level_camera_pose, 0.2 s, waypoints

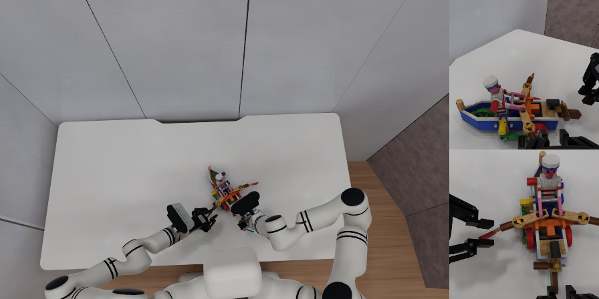R 77 1253 194, -18 95 25, 82 1 57, 18. L -45 1242 207, 65 61 46, 59 -2 -81, 21. Camera 1350, 0 94 34, 100 0 0
R519813299482595525582501557018 L489811302565561546559498419021

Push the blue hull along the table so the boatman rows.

R517806303480594527581500558019 L461801307547577542563504422021
